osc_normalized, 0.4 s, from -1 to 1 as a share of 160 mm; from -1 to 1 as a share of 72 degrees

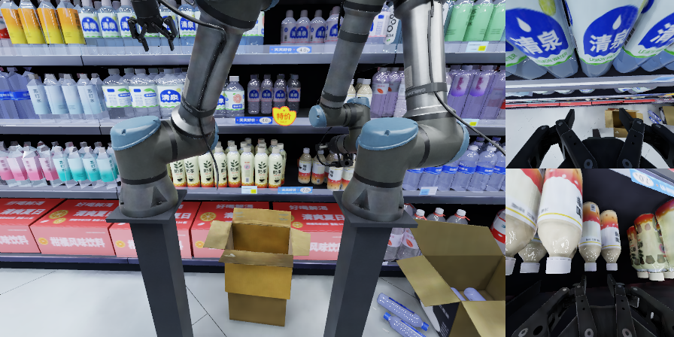R 508 -289 199, 88 28 -39, -31 95 0, 46. L 371 358 604, 45 -2 -89, -2 -100 2, 88. Camera -575 -2 561, 92 3 -40, 3 -100 0

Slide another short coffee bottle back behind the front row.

[-0.041, -0.069, -0.024, -0.002, 0.003, 0.000, -0.07, 0.000, 0.000, 0.000, 0.000, 0.000, 0.000, -1.00]
